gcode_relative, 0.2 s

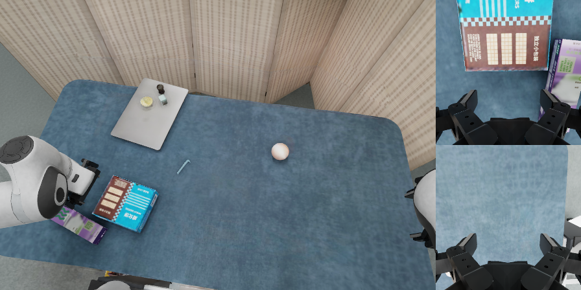R 337 -461 300, 0 0 -100, -100 1 0, 85. L 314 402 98, 4 1 -100, -98 18 -4, 85. Camera 153 -42 897, 43 7 -90, 17 -99 0

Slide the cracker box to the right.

T2 G91 G1 X-0.7 Y0.8 Z-0.7 A0.1 B0.1 C0.0 S85.0
